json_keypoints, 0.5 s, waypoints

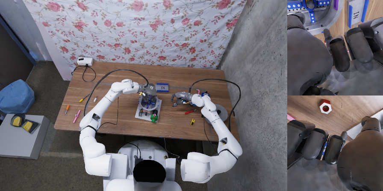R 541 -210 95, -24 25 -94, -97 -11 22, 42, tips -61 -139 230, -60 -192 232, -21 -142 134, -1 -145 130, 17 -145 120. L 544 -17 153, 22 14 -96, 57 -82 1, 46, tips -81 140 217, -80 197 217, -35 150 115, -15 151 116, 7 157 113. Camera -93 26 1264, 51 0 -86, 5 -100 2
{"right": {"points": [570.6, -239.8, 207.1, 571.3, -206.8, 87.6, 511.2, -213.5, 101.6], "thumb": [-61.0, -138.7, 229.7], "index": [-60.0, -192.2, 232.1], "middle": [-20.6, -141.8, 133.6], "ring": [-0.9, -144.8, 130.1], "little": [17.3, -145.5, 119.5]}, "left": {"points": [517.3, -34.2, 268.7, 562.5, -43.6, 153.2, 525.0, 10.1, 152.7], "thumb": [-81.0, 139.8, 216.8], "index": [-80.0, 196.6, 216.8], "middle": [-35.4, 149.6, 114.9], "ring": [-15.4, 151.2, 115.5], "little": [7.4, 157.2, 113.1]}}

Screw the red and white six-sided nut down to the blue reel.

{"right": {"points": [536.0, -206.9, 181.7, 575.3, -228.0, 65.9, 514.7, -245.3, 65.6]}, "left": {"points": [517.3, -34.3, 268.9, 563.2, -44.8, 153.4, 524.4, 10.8, 152.8], "thumb": [-80.9, 139.9, 216.7], "index": [-79.8, 196.2, 216.8]}}
